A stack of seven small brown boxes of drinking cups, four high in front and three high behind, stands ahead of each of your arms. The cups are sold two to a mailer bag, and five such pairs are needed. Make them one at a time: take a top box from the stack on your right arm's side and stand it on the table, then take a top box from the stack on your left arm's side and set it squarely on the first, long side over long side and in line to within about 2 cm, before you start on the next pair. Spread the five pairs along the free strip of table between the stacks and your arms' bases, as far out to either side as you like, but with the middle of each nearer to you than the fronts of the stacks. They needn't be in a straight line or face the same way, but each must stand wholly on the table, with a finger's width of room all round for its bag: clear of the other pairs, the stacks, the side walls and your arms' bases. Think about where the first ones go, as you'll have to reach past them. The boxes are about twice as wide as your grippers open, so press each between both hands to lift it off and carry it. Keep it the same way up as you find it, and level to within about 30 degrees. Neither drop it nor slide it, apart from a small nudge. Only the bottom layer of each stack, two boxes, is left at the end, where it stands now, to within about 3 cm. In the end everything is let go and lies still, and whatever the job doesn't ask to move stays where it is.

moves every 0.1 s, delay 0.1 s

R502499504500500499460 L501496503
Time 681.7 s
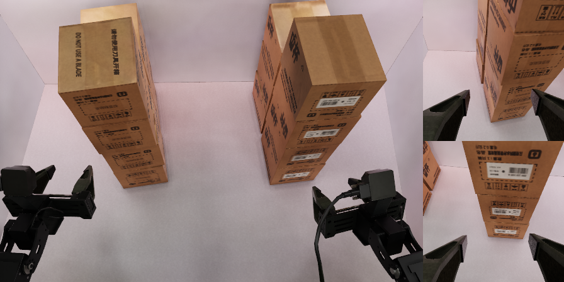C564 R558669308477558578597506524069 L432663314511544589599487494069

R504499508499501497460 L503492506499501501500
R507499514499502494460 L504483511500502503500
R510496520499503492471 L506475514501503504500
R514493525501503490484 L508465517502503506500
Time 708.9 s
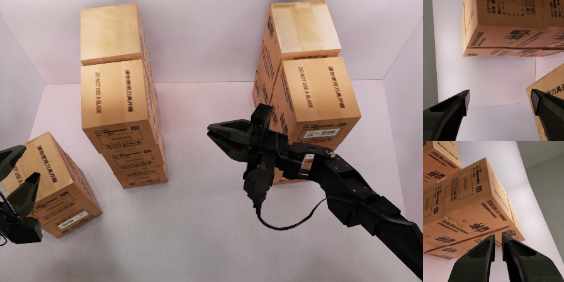C564 R500649329410514541505409542007 L416658316533530589502595467069

R564481519492507495500 L563495516500517492500
R565482520492507495500 L563496515499517492500
R567489522489507494500 L564496514498516493500
R568494523488507493500 L565496514498515494500
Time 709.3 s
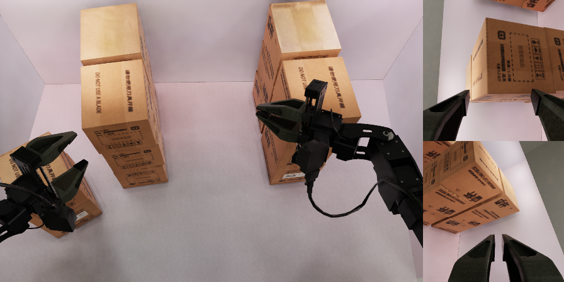C564 R523642336414523546504414551007 L440656322554526580503594467069

R569497521486508493500 L566497513498515495500
R570499519485508493500 L566497513498514495500
R569502516484507493500 L568499513497513496500
R569505514484507492500 L570500513496512496500
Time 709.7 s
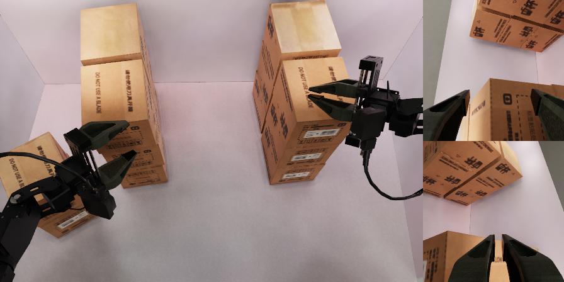C564 R550640344422541548501424565007 L466655327571524566504593463069

R563511511483507492500 L572503513496512497500
R559515509481506492500 L573503514496511497500
R549522509481505493500 L572507517496510497500
R542527509480504493500 L572509519496509496500
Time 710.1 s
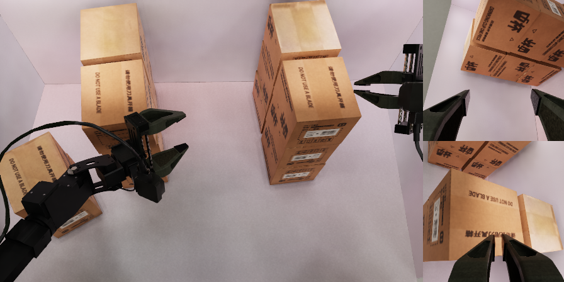C564 R570644348430558542498440580007 L492658332581524553502590456069

R530534509480502493500 L570511521497508495500
R522537509480500494500 L567512523498507495500
R512539508482499494500 L558513523499506495500
R505538506483498495500 L551512522499506495500
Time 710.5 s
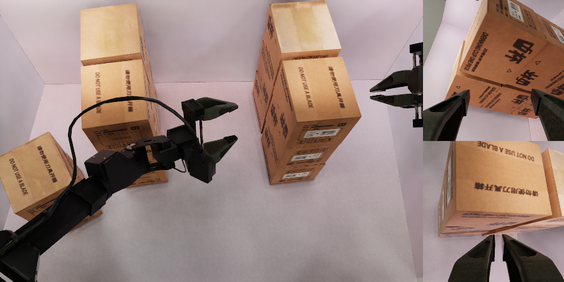C564 R579655351436571529496459591007 L513663339586523546503587451069

R497533505486498496500 L540509519500505495500
R494529503488498497500 L532506517502504495500
R494521502491498498500 L522502513502503496500
R494516502494498498500 L515500509502502497500
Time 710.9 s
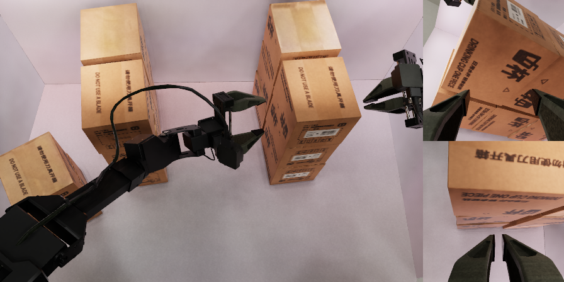C564 R580667352440578515492476597007 L527669346589520541505586449069

R496508502497499499500 L508495504503502498500
R497503501 L504492501503501499500
R497500501 L502490500503501499500
R497499501 L501491499503501499500
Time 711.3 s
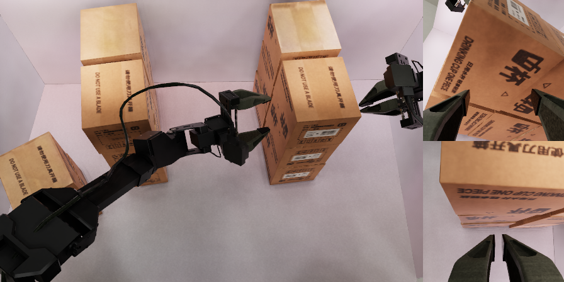C564 R579670352441580511491480598007 L530671348590518540506585448069

R497499501 L501490500503501499500
R497500501 L501490500503501499500
R497500501 L500492500
R497499501 L500493499
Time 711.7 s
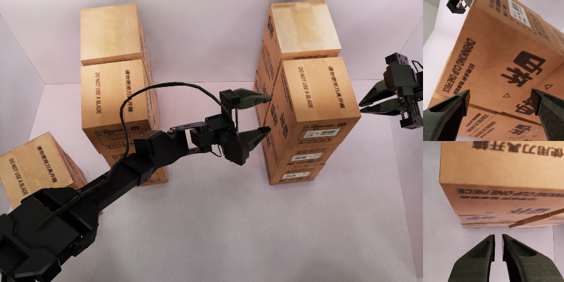C564 R579670352441580511491480598007 L530670348590518540506586449069

L499494500
L499494500
L499495500
L500496500
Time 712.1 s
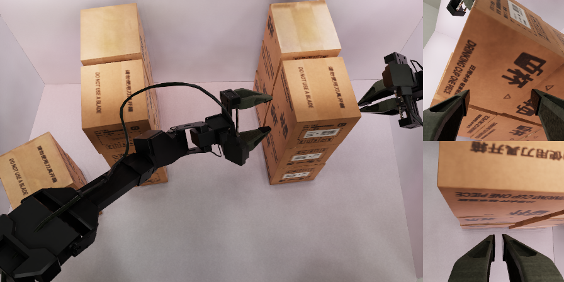C564 R579670352441580511491480598007 L530670348590517539505586450069

L500498500
hold
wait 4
R492499498 L508505502500499501500
R484497496 L516510504499499502500
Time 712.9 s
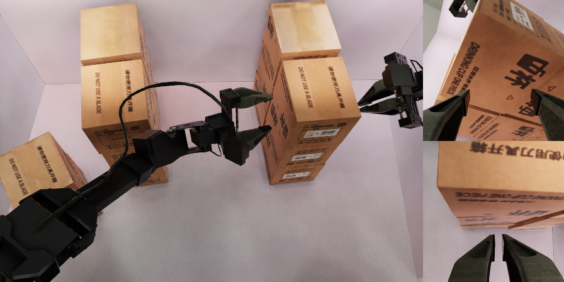C564 R578670353440580511491480598007 L530668348590516540506587451069

R478496496 L522512503
R476495496 L525513502
R471496497501497500500 L525511494497502501500
R466495497501495501500 L527510485497504500500
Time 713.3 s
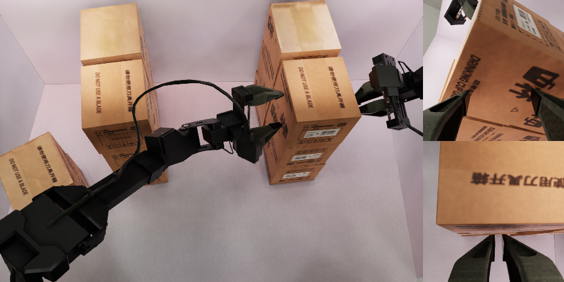C564 R572670352440580510491480598007 L536668349590517540505587452069

R468495497501495502500 L523510481498504500500
R462495496500492503500 L524509476498506500500
R463496496500492503500 L524509475498506500500
R464496496500491503500 L523508475498506500500
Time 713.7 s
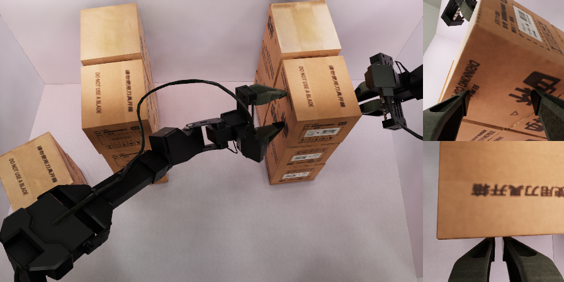C564 R571669352441580512493480598007 L538669350590517541506587452069

R465496496500492503500 L523508477498506500500
R466496496500492503500 L522508478498506500500
R467492496500492503500 L522501477498506500500
R466487496501492503500 L522496476499506500500
R468481493501492503500 L522489473499506499500
R470475490501491503500 L522482471500506498500
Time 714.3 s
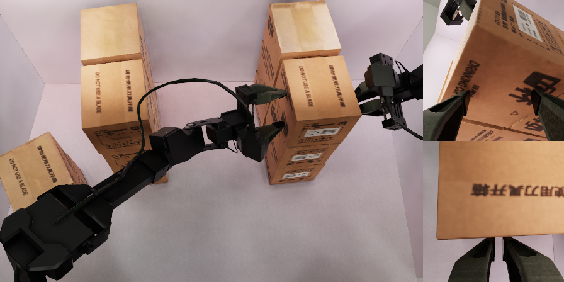C564 R571669352441580512493480598007 L537668350589518541505587451069

R473473485501492502500 L523480464499506499500
R475475480501493502500 L524481457499507499500
R476482484501493502500 L525486458499508499500
R476491490500493503500 L524494463499508499500
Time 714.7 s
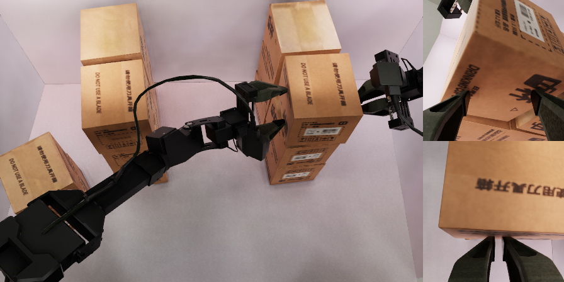C564 R570662348442580512492479598007 L537663348589518542506587451069

R475496494499493503500 L524498467499507499500
R475496495500493503500 L524499467499508499500
R475496496500493503500 L524498469499508499500
R475496496500494503500 L524499468499508499500
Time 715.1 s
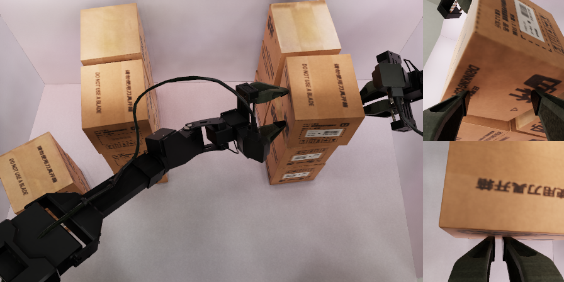C564 R571662346442581512492480598007 L537663347589518542505587451069

R475495496500493503500 L524498469499508499500
R476495496500494503500 L524498469499508499500
R478491489500494503500 L525494462499508499500
R480486482500494503500 L526489456499508499500
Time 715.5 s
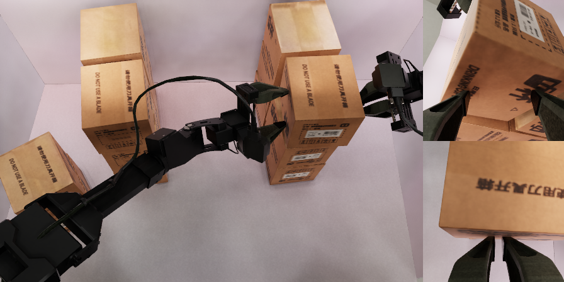C564 R571662346442581512492480598007 L537663347589519542505587450069

R485482471500495502500 L528484445499508499500
R488481462500496502500 L529482438499508499500
R492481451500498501500 L531483427499509499500
R496483443500499501500 L531485421499510500500
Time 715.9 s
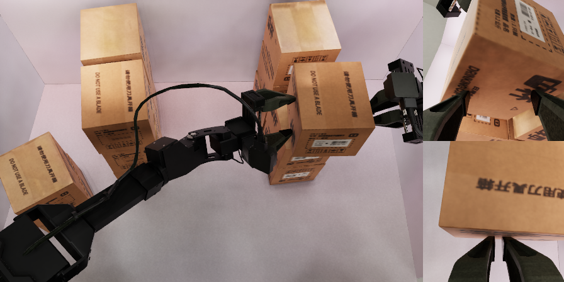C564 R573657336443581513494480598007 L540658338589519541505587450069

R501491437500503501500 L535491416499511501500
R505499434499506501500 L536498415499513503500
R507510438499510501500 L538513421499514504500
R507519444499512502500 L539527428499515506500
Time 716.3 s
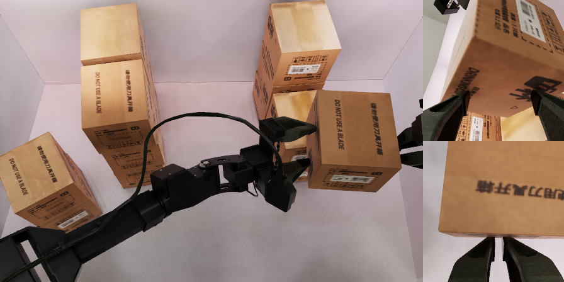C564 R580654315448583520505480598007 L547655320591521536499587451069

R508531455499513502500 L541535438499514506500
R509539463499514501500 L543540445500514506500
R509549475499515501500 L544549454501514506500
R509557483499516501500 L546556459502515506500
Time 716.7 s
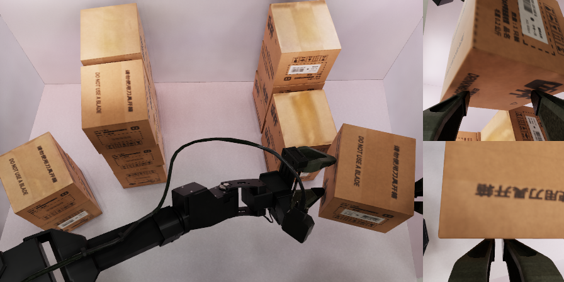C564 R588667297457585531527480594007 L557667309591529528487587452069

R507565492499515503500 L545562465502515505500
R506569498498515504500 L544564469502515505500
R504570502498514504500 L544564469502514504500
R502570505499513504500 L543565471503514504500
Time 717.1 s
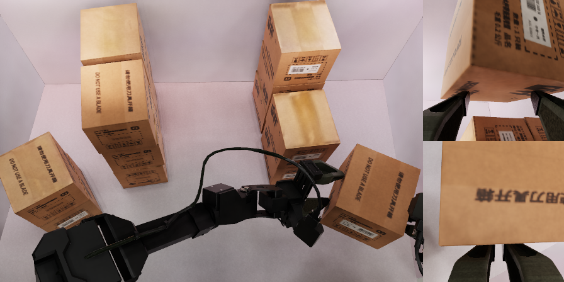C564 R594687295465586537544481588007 L565687311591535523478586455069

R500568504499513504500 L543564469503514503500
R499567503498513503500 L543563465504515503500
R496560501498511503500 L541555461503514502500
R494555499497508503500 L538551457503513501500
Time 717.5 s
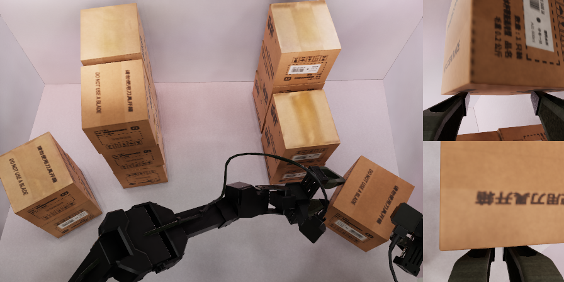C564 R599713296475587542560480578007 L573712317589541520470586460069

R491544499497505503500 L533540454502512500500
R489536498498503503500 L530531451501512499500
R487525498498500504500 L526520450500511499500
R485518498498498504500 L524513449500511499500
